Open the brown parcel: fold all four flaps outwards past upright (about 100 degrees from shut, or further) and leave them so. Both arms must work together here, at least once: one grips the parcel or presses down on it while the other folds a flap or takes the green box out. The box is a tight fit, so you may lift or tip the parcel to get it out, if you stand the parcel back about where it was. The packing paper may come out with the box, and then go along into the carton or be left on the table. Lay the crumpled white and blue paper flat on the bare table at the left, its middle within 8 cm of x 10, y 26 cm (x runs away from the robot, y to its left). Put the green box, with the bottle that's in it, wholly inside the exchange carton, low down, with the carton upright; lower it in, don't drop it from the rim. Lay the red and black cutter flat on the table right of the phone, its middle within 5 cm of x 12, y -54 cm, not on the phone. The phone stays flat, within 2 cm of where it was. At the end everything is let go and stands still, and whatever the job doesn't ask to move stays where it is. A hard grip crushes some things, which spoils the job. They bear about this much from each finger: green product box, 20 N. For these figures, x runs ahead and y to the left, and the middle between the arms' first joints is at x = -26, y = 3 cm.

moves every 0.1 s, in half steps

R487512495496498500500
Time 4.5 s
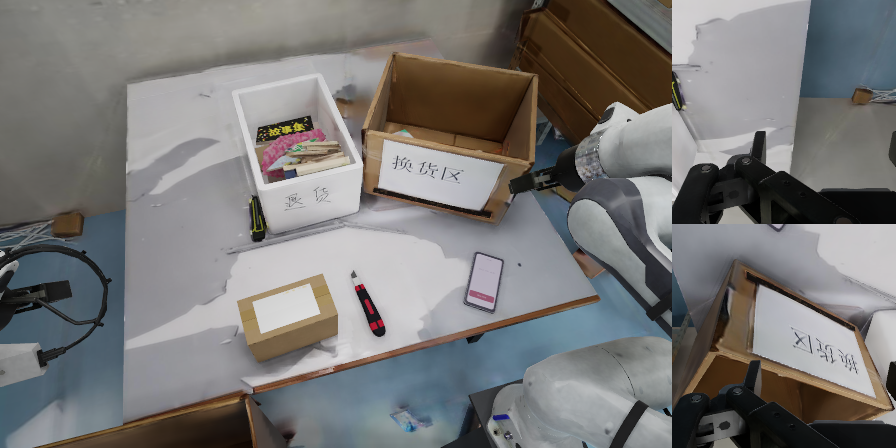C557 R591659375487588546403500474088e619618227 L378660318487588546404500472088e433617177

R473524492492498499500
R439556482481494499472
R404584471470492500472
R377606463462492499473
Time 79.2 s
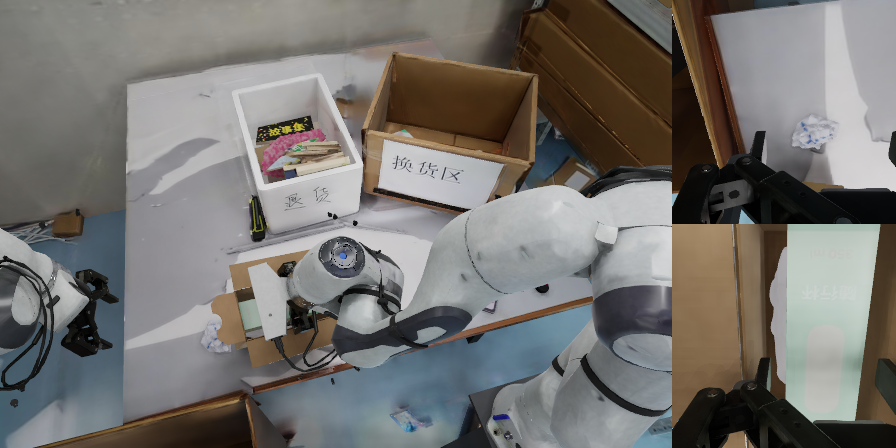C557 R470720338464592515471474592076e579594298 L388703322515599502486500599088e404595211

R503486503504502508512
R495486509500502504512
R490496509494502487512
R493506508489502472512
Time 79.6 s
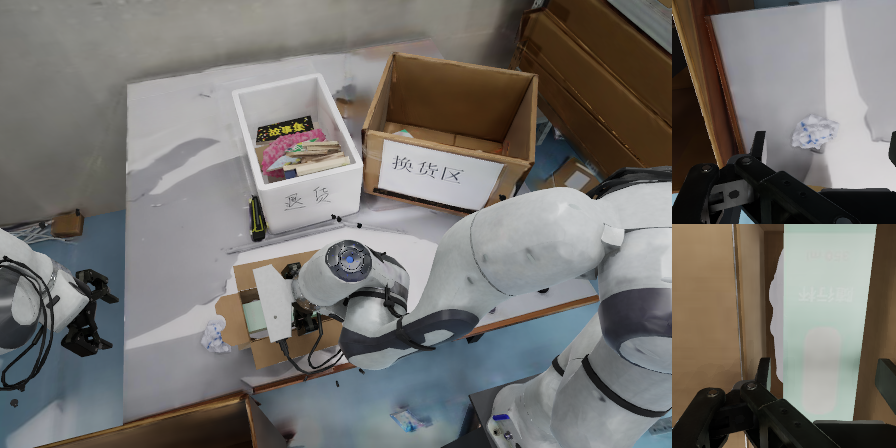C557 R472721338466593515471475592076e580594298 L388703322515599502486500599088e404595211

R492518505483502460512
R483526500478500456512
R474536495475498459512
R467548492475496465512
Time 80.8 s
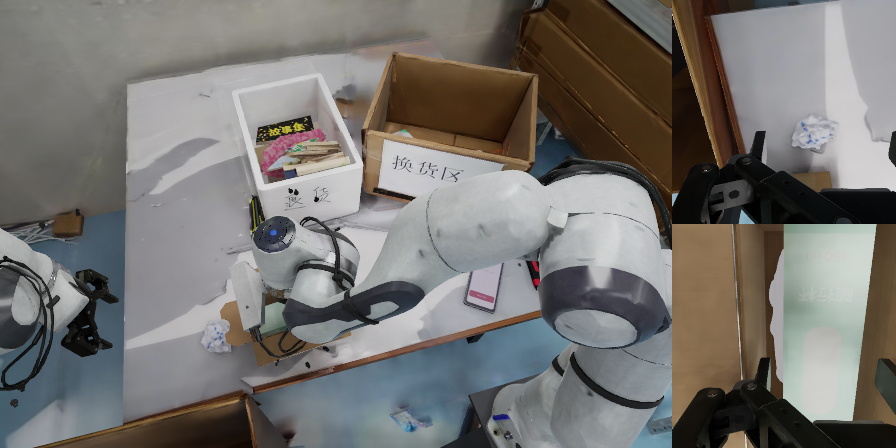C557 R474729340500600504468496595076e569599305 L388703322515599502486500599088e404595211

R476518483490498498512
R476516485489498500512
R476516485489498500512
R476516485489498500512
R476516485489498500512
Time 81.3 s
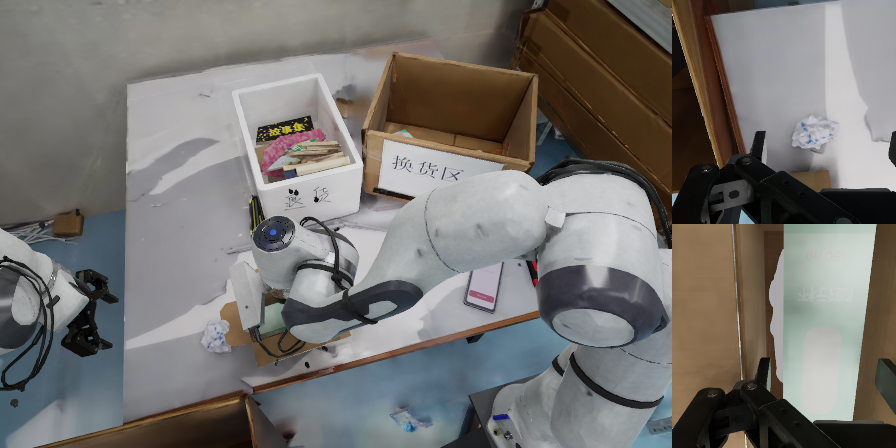C557 R473729340500600502468498595076e568600306 L388703322515599502486500599088e404595211

R480514486492496499512
R484512490494496498512
R492506493496498499512
R499500497498500499512
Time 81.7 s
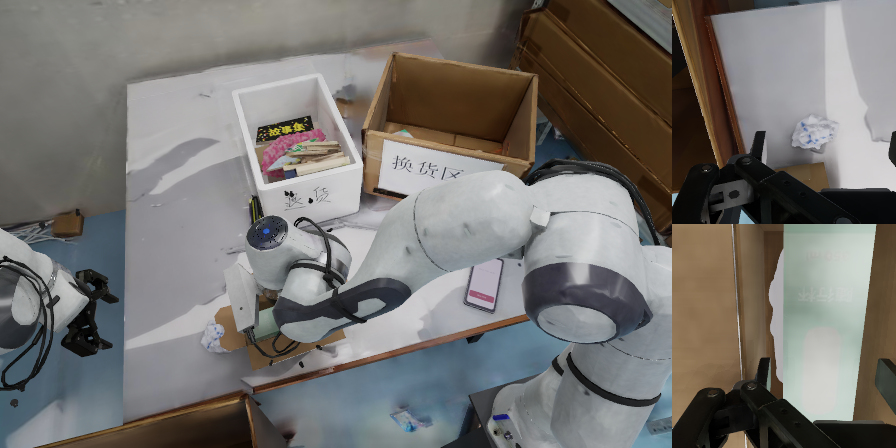C557 R470731339500600499467501594076e566601307 L388703322515599502486500599088e404595211

R503498497500500500512
R507498498500500500512
R507498498500500500512
R507498498500500500512
R507498498500500500512
R507498498500500500512
R507498498500500500512
R507498498500500500512
R507498498500500500512
R507498498500500500512
R507498498501500498512
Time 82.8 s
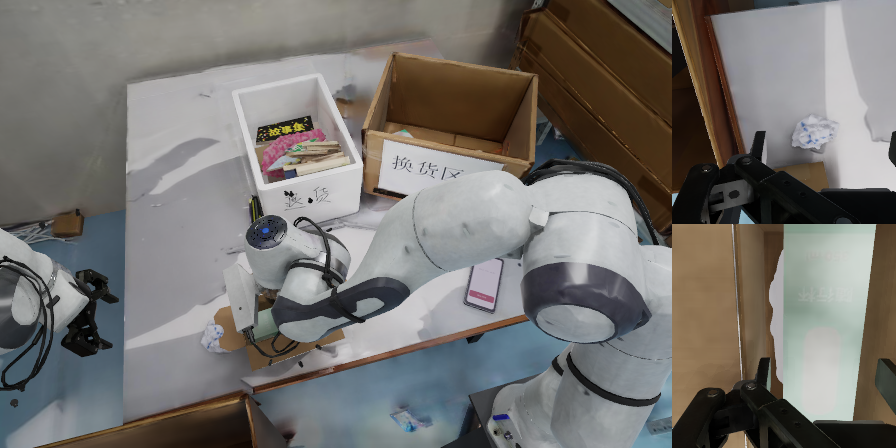C557 R470731338500600499467501594076e565601307 L388703322515599502486500599088e404595211

R506498500503500499512
R506498500503500499512
R506498500503500499512
R504498501502500501512
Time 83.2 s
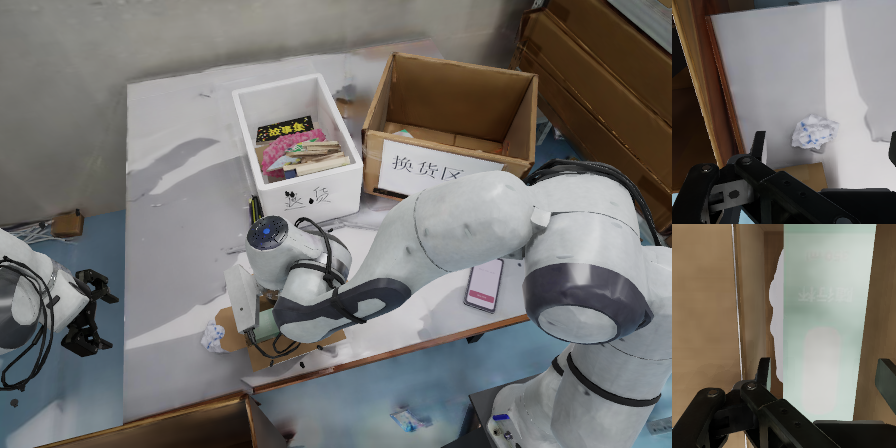C557 R471731338500600499466501594076e566601307 L388703322515599502486500599088e404595211

R501498503502500501512
R499498504502500501512
R497498503502500501512
R496498505502500501512
R496498505502500501512
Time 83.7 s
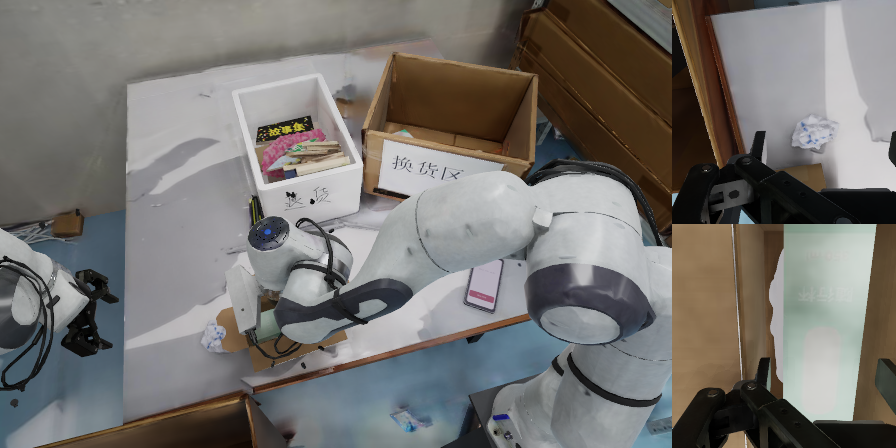C557 R472731338500600499466501594076e566601307 L388703322515599502486500599088e404595211

R496498505502500501491
R496498505502500501491
R496498505502502501491
R496500505502500501494
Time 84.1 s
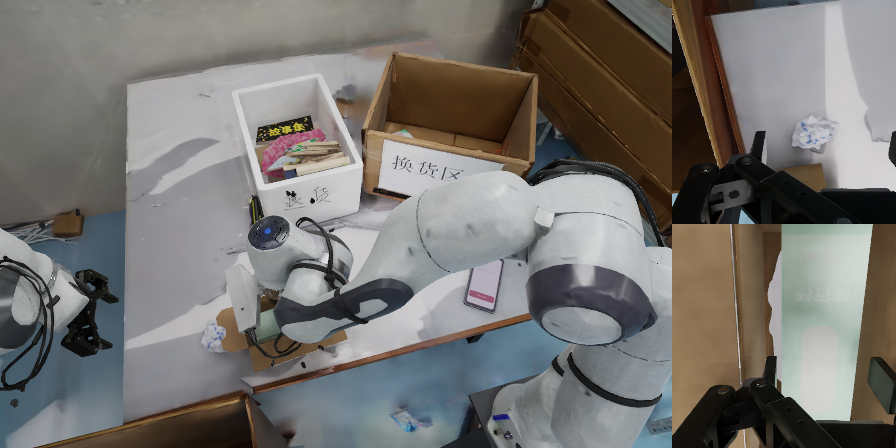C557 R471730338500600499466501594067e566601306 L388703322515599502486500599088e404595211

R497504503
R498508499
R500500500
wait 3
R500512500
R500522500
R501528498
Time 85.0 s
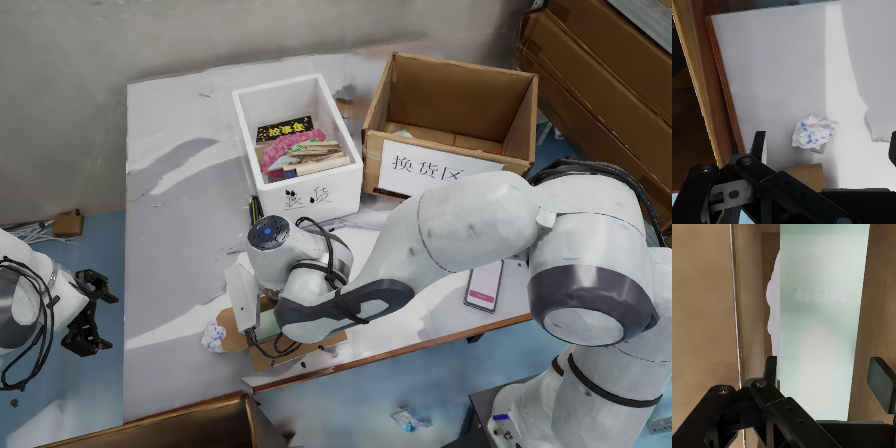C557 R471730338500600500466500594067e567601306 L388703322515599502486500599088e404595211

R501528498
R499532497
R496534499
R496534500
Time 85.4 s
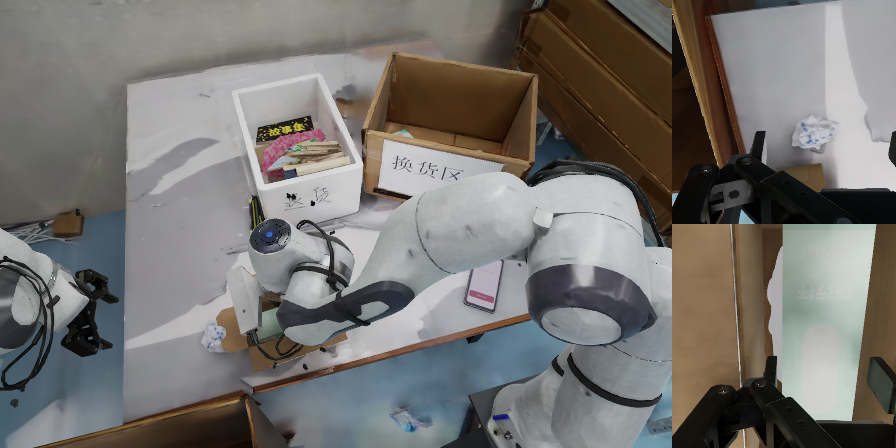C557 R472732338500600500466500594067e566601307 L388703322515599502486500599088e404595211

R494536500
R494538500
R494536500
R494530498
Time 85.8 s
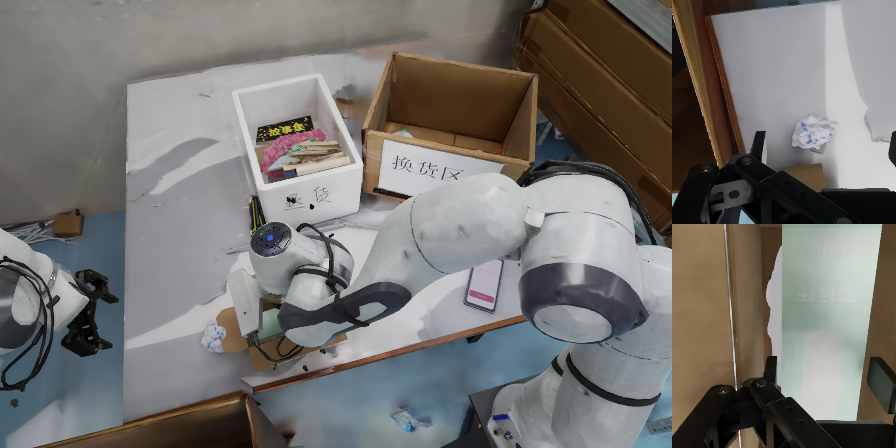C557 R472734338500600500466500594067e565602307 L388703322515599502486500599088e404595211

R494524498
R496518499
R496516500
R496516500
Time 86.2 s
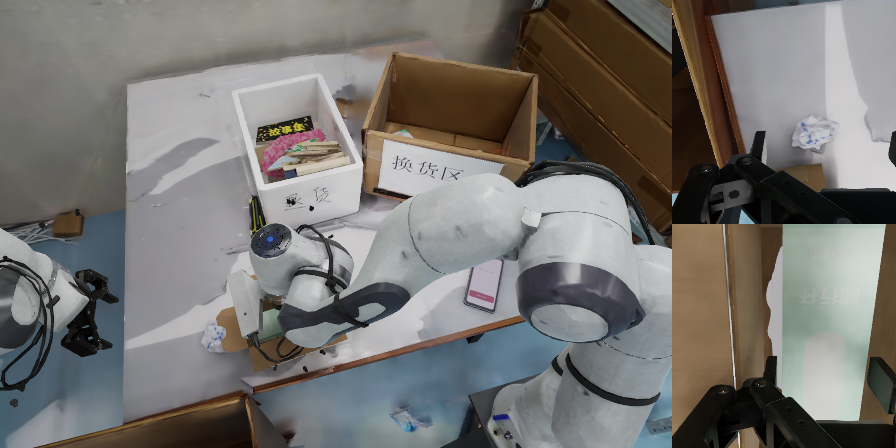C557 R472735338500600500466500594067e564602308 L388703322515599502486500599088e404595211

R496516500
R496514500
R496514500
R496514500498498499493
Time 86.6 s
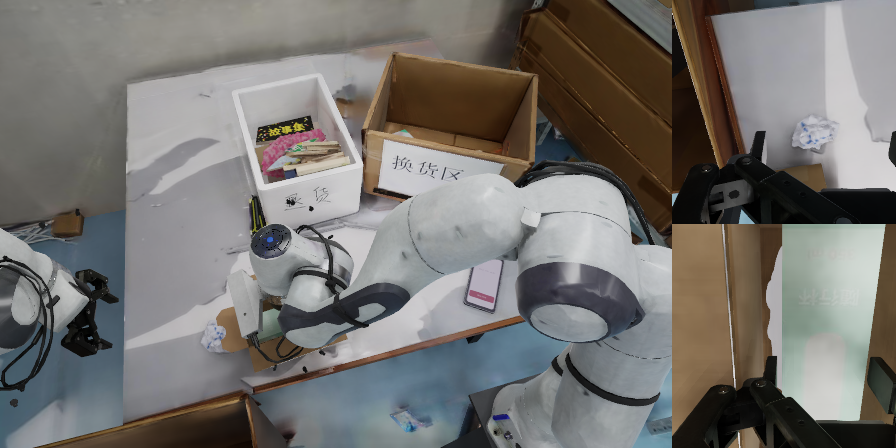C557 R472735338500600500466500594067e564602308 L388703322515599502486500599088e404595211

R496514500498498499493
R496514500498498499493
R498514499
R498514499
R498514499
R498514499
R498514499
R498514499
R498514499
R498514499
R498514499
R498514499
R498514499
R498514499
R498514499
R498514499
R498514499
R498506499
R500498500
R500492500
R500484500
R500464500
R500442500
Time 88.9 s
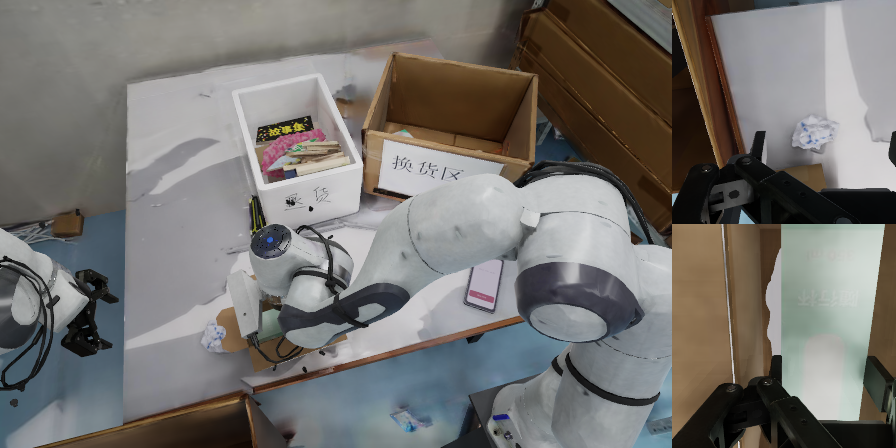C557 R471735338500600500466500594060e564602308 L388703322515599502486500599088e404595211

R500422500
R503404499
R504368495
R508336490
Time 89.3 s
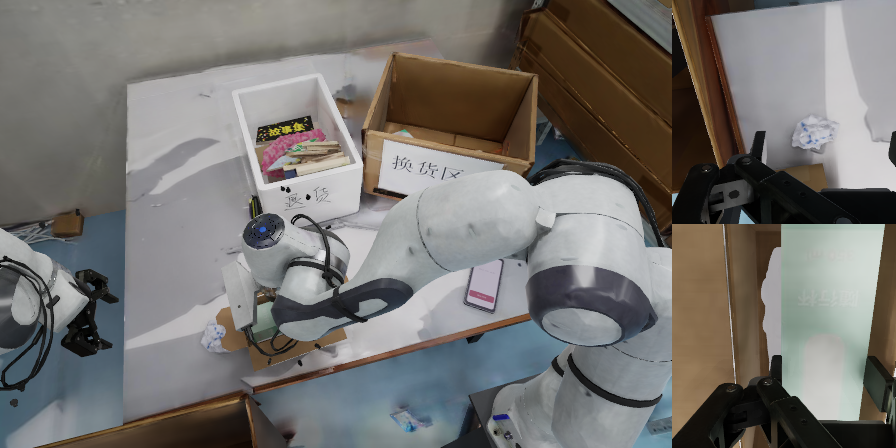C557 R471728340501600502467499594060e566601306 L388703322515599502486500599088e404595211

R509316488
R512352485495496502500
R514356486492496504500
R522368498490496503500
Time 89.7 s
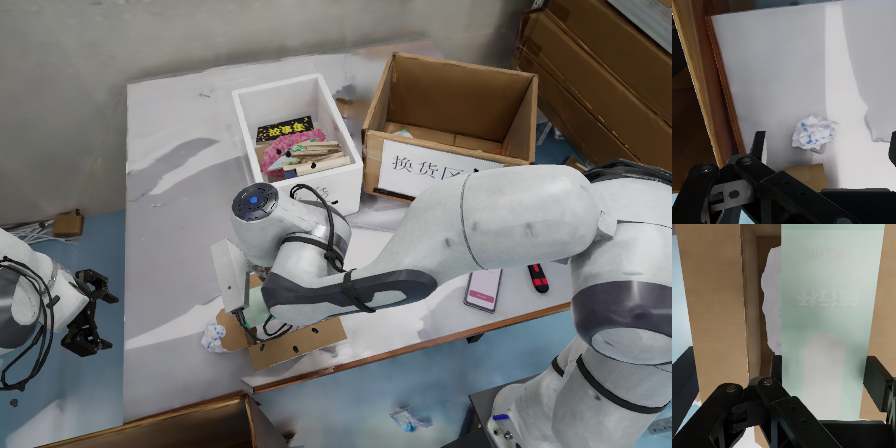C557 R471706341501600504467497594060e575596300 L388703322515599502486500599088e404595211

R528366510491496501500
R540372536491484501500
R552382555490472503500
R558406562490466503500
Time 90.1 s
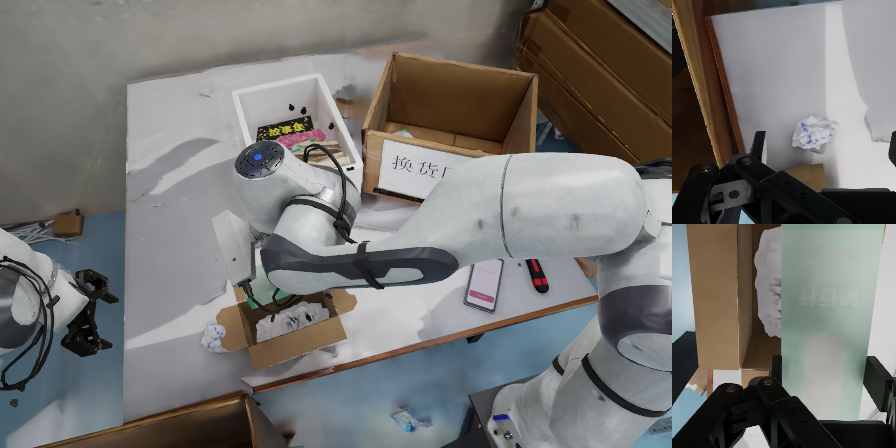C557 R476691349502600504460497592060e580593298 L388703322515599502486500599088e404595211

R561428565490468503500
R559442560490470503500
R541456532490478503500
R540456530490478505500
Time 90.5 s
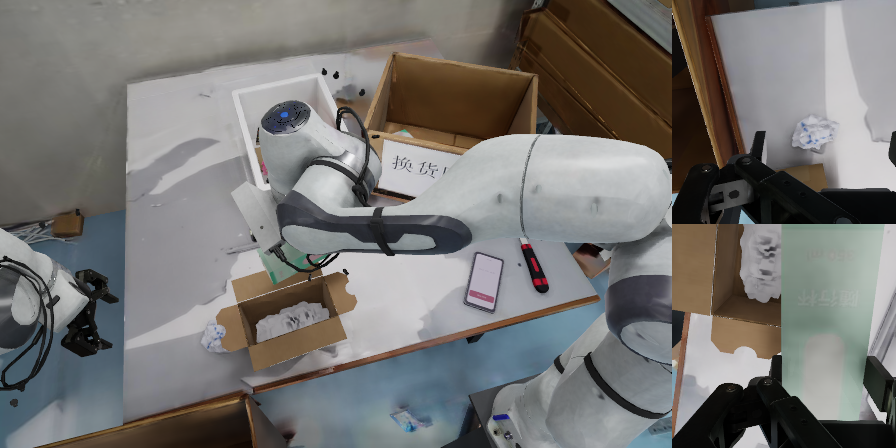C557 R484686361502600504449498586060e584593299 L388703322515599502486500599088e404595211

R541452532490474505500
R548448543490472505500
R541448534490478505500
R542448537490478505500
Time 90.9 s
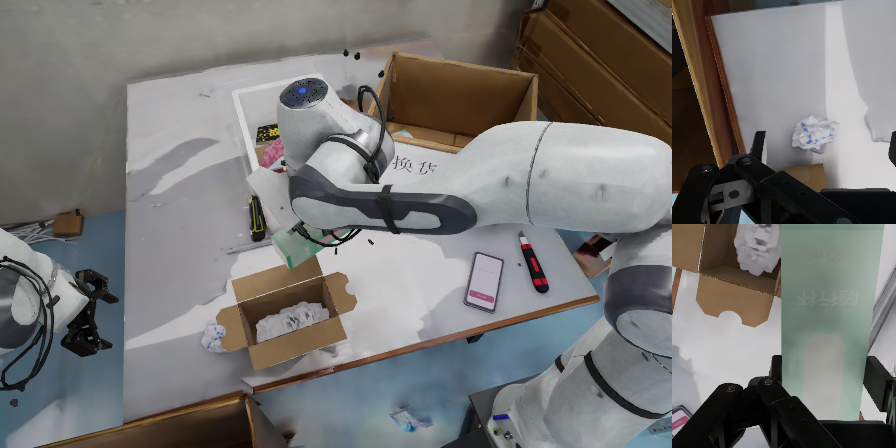C557 R490684370503600504441499581060e585593300 L388703322515599502486500599088e404595211

R543448539490474505500
R547448547490472505500
R537452533492478505500
R536452537491478507500
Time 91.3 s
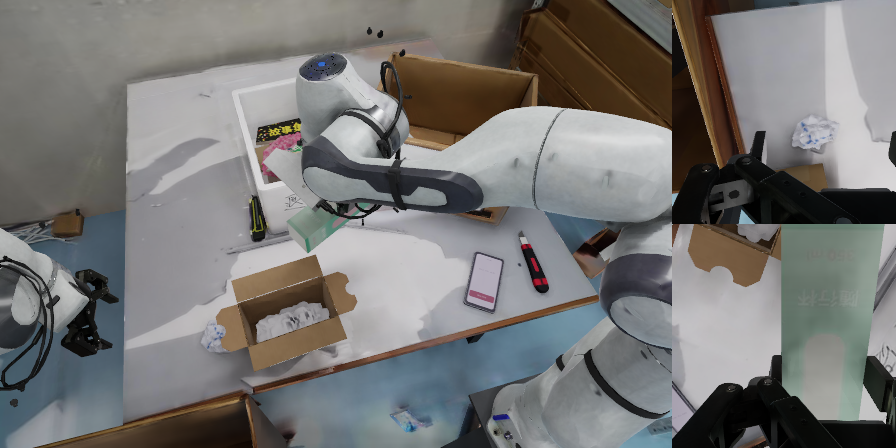C557 R497681380503600504433499574060e586593301 L388703322515599502486500599088e404595211

R537452539491474507500
R542450548490472505500
R532454535489476507500
R530456541489476507500
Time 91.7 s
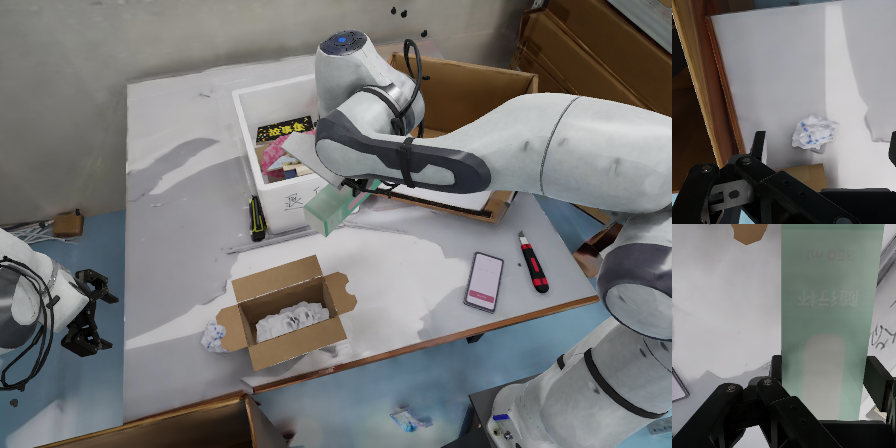C557 R504677389503600504425500567060e587593303 L388703322515599502486500599088e404595211

R528460545489474507500
R533460555489472507500
R522466544489478507500
R525466548489476507500
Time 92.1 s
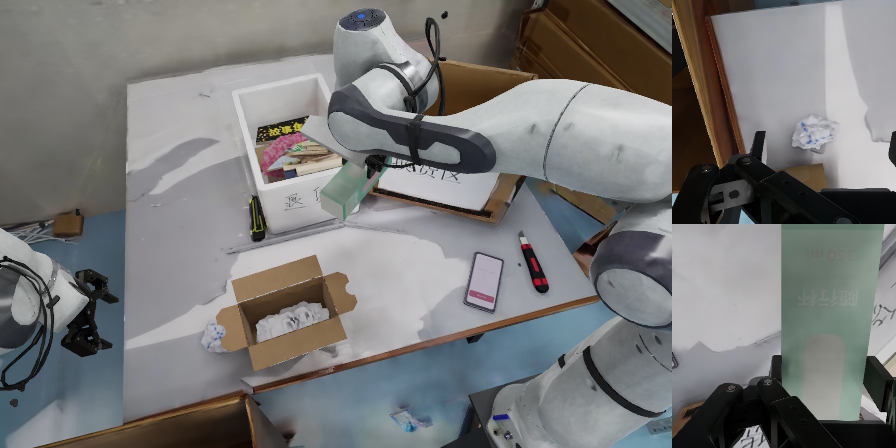C557 R511674398504600504419501559060e587593305 L388703322515599502486500599088e404595211

R526468550491474507500
R532466557491470507500
R523468542491476507500
R526468546491482507500
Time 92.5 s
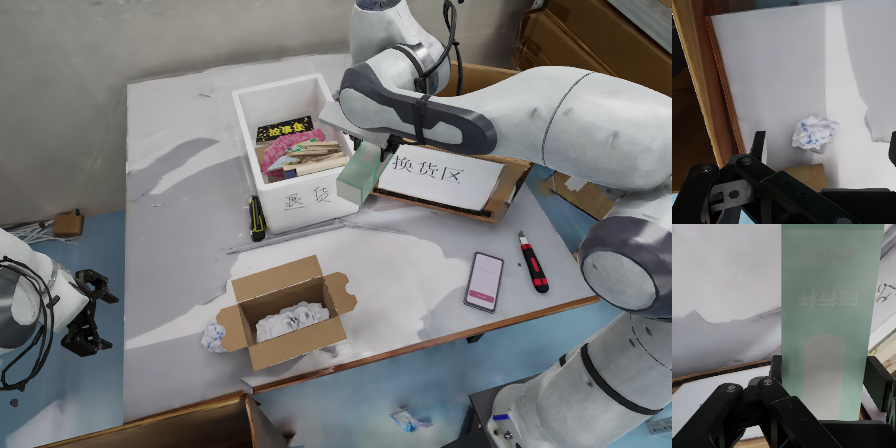C557 R518673408504600504414502550060e587594308 L388703322515599502486500599088e404595211

R529468549490484509500
R535468556490484509500
R526472544490488509500
R528474546490490509500
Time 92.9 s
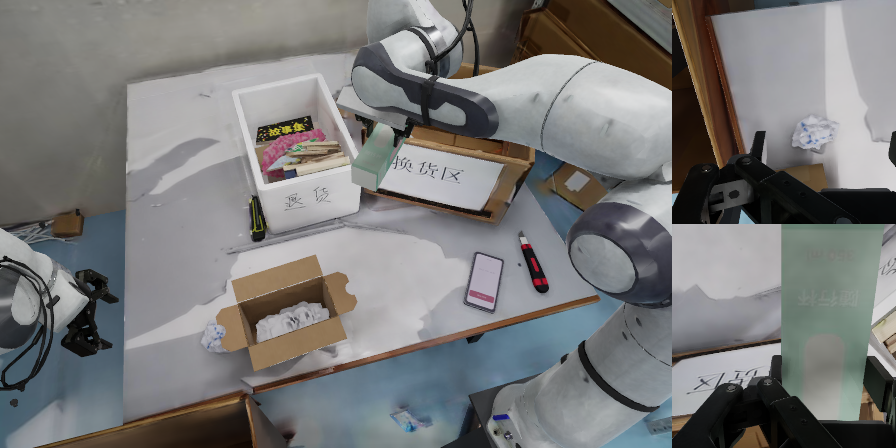C557 R525671417504600503412502547060e587595312 L388703322515599502486500599088e404595211

R530474547490492509500
R535474556490492509500
R526474544492492510500
R530476547492494510500
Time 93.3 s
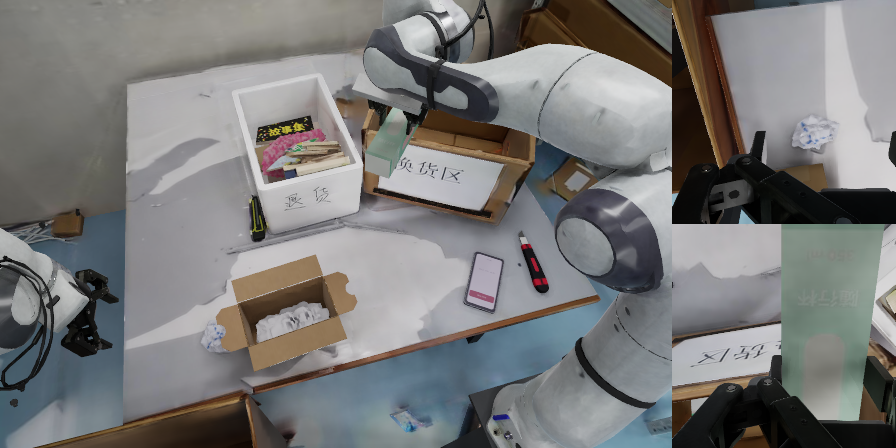C557 R533671426505600503411503546060e586597317 L388703322515599502486500599088e404595211

R533478549492494510500
R540478553491494512500
R529478543491492512500
R531478548491492512500
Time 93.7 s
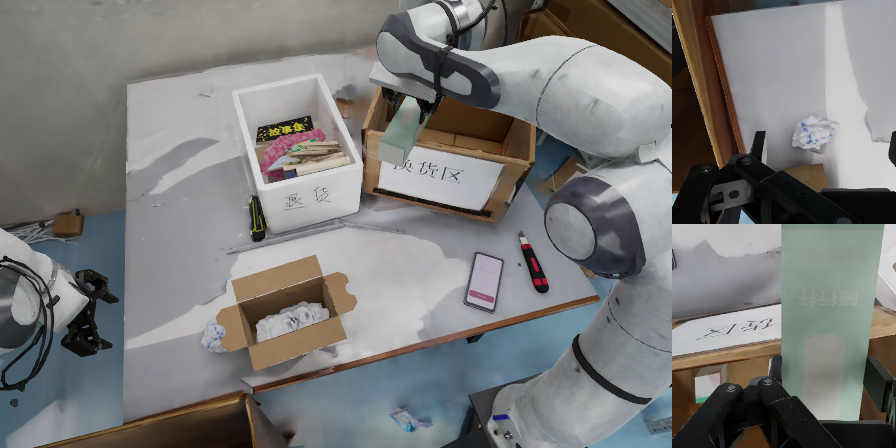C557 R541671434505600502412504547060e586599322 L388703322515599502486500599088e404595211

R533478550491492512500
R538476559493492512500
R528476546494494511500
R531478550494494511500
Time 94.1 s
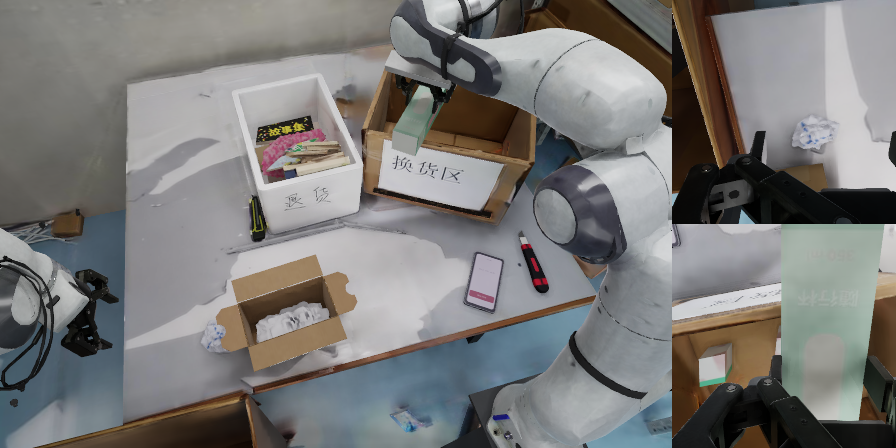C557 R549671442506600502412504547060e586602327 L388703322515599502486500599088e404595211

R532478552493492512500
R535478556493492512500
R529478549495492513500
R524478545495492513500
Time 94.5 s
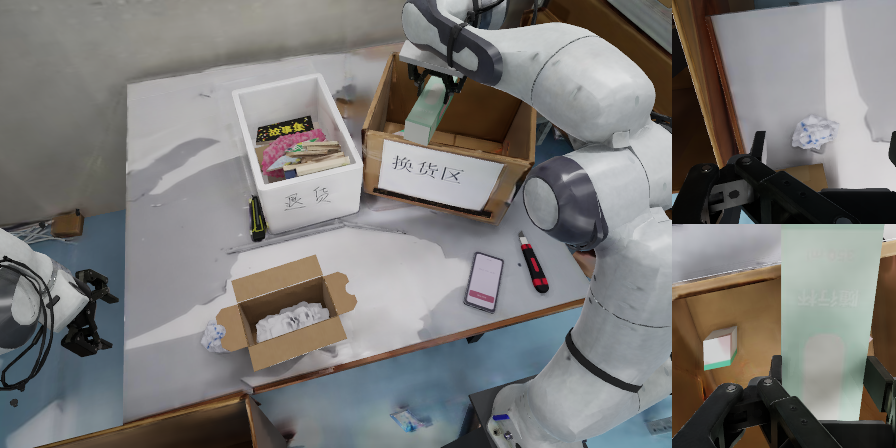C557 R557671451506600502412504547060e586606333 L388703322515599502486500599088e404595211

R516478538495492513500
R512476532495492513500
R507476528495492513500
R504476523495492513500
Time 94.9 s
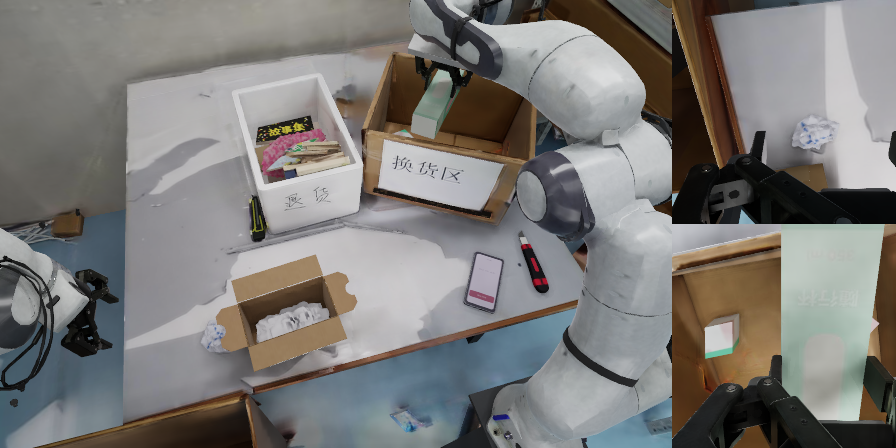C557 R562671456506600501412505547060e587610338 L388703322515599502486500599088e404595211

R502476518495492513500
R499476515495492513500
R498476512495492513500
R498476512495492513500
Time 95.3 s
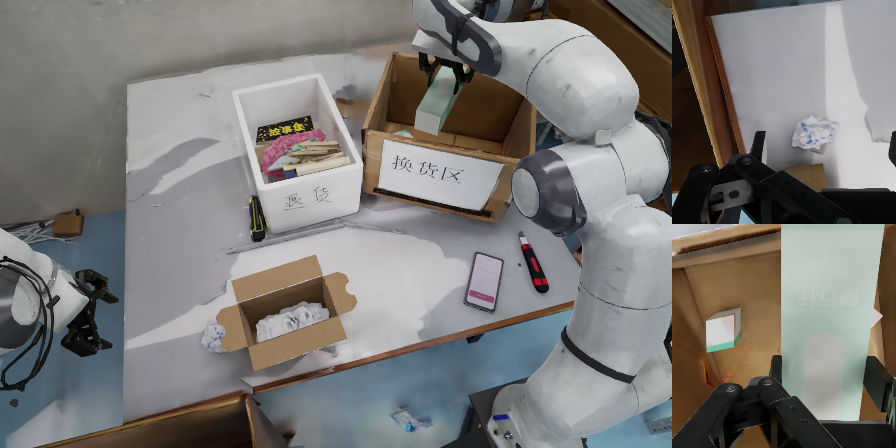C557 R564671459506600501412505547060e587612341 L388703322515599502486500599088e404595211

R498476512497492514500
R495478509497492514500
R492478504497492514500
R490478498495492513500
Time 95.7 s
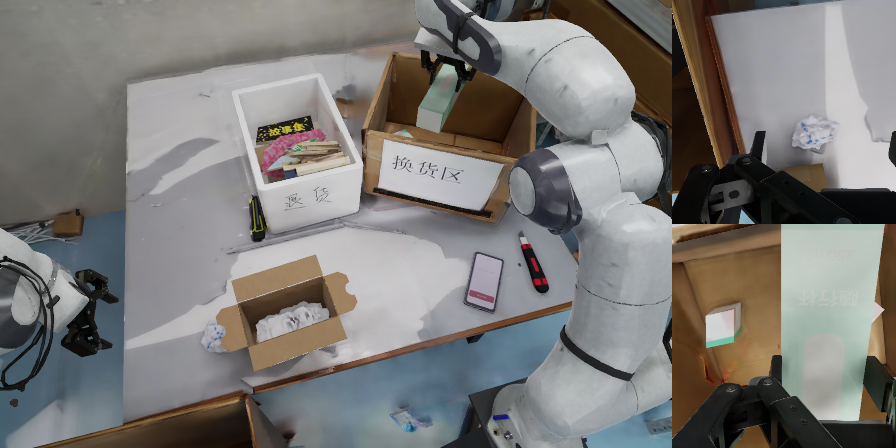C557 R565671461506600501412505547060e587614343 L388703322515599502486500599088e404595211

R487476495495492513500
R487476495495492513500
R487476495497492514500
R491480497498494512500
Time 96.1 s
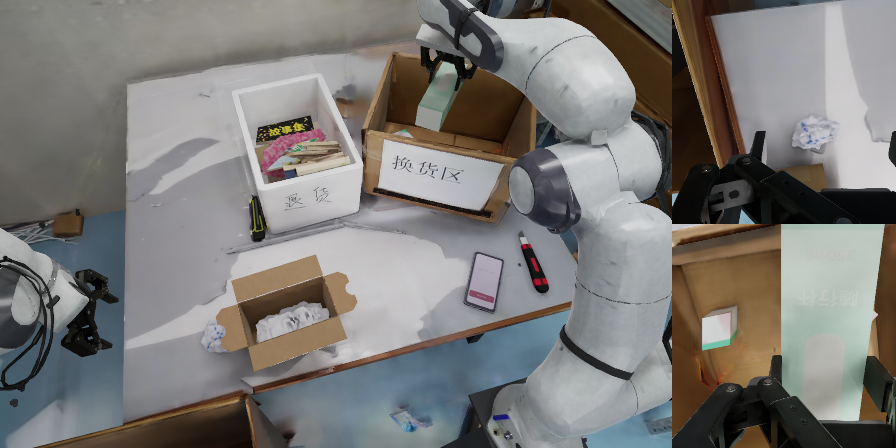C557 R564669460503600500411502545060e587614343 L388703322515599502486500599088e404595211

R494486498499496508500
R497494497
R494500498
R494502498
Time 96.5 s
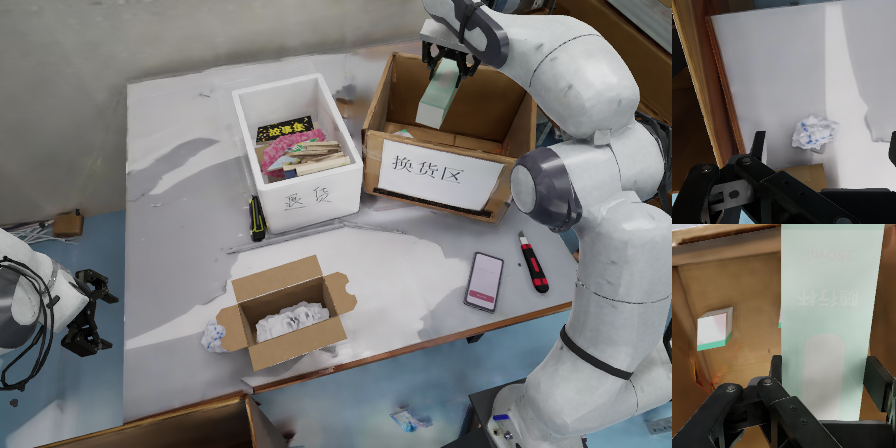C557 R564668460500600500410500544060e588614343 L388703322515599502486500599088e404595211

R496504499
R496502499
hold
hold
